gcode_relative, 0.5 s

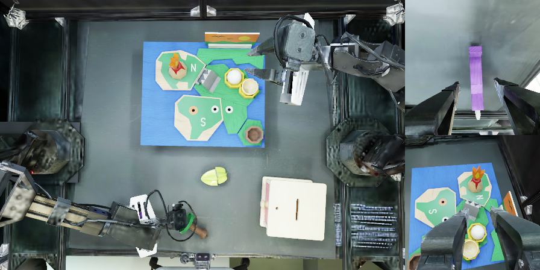R 178 -99 321, 17 81 -56, 99 -14 9, 23. L -190 193 61, -6 34 -94, -98 -19 -1, 39. Camera 6 -14 861, 5 2 -100, 0 -100 -2

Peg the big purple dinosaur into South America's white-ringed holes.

T1 G91 G1 X0.0 Y0.0 Z0.0 A0.0 B0.0 C0.0 S23.1
T2 G91 G1 X0.1 Y7.2 Z-25.1 A-0.1 B-0.1 C0.1 S39.7
